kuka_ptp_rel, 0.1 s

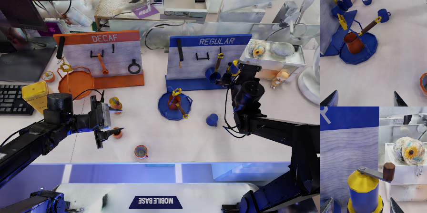R joints 3 98 40 52 13 2, 470 -310 156, 98 -17 -14, -17 -99 0, 54. L joints -9 70 33 -4 52 56, 266 121 138, 31 -86 -40, -94 -20 -28, 57. Camera 0 -5 716, 48 -2 -88, 1 -100 2

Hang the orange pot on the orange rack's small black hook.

R: PTP_REL {A1 0.02, A2 0.05, A3 -0.08, A4 0.06, A5 0.00, A6 -0.01}
R: GRIP(54.9)
L: PTP_REL {A1 -3.82, A2 3.31, A3 6.28, A4 -4.71, A5 -3.42, A6 4.38}
L: GRIP(50.4)
